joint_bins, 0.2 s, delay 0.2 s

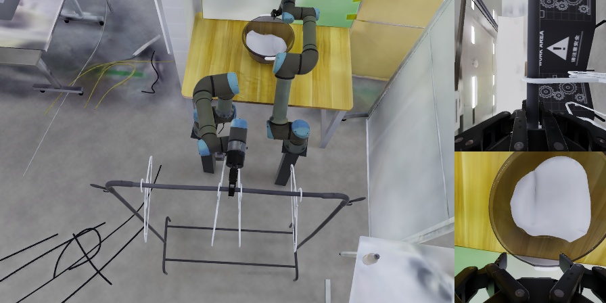R joints 95 -56 58 -110 -85 -10, 787 -76 282, 28 13 -95, -29 96 4, 88. L joints 289 -81 67 -166 -106 -90, -650 11 773, -100 -6 -3, 3 2 -100, 20. Camera -1096 -58 2191, 40 8 -91, 18 -98 0

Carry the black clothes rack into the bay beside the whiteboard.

128 128 128 128 128 128 255 135 128 126 131 128 128 0
